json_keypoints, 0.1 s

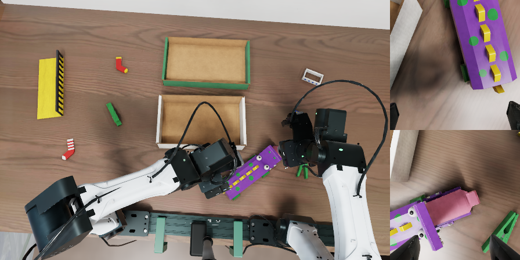R 231 -238 140, 31 14 -94, 31 -95 -4, 56. L 159 -36 104, 16 -38 -91, -90 -43 2, 89. Camera 10 23 925, 31 1 -95, 6 -100 1
{"right": {"points": [193.3, -254.9, 253.0, 219.4, -202.1, 141.9, 242.6, -274.0, 138.8]}, "left": {"points": [139.5, 9.4, 213.5, 109.8, -59.4, 104.9, 208.4, -12.0, 103.1]}}

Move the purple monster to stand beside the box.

{"right": {"points": [204.0, -266.6, 263.8, 229.7, -213.5, 154.0, 259.9, -274.0, 152.6]}, "left": {"points": [139.7, -29.8, 218.7, 121.8, -104.2, 111.3, 214.8, -46.0, 111.4]}}
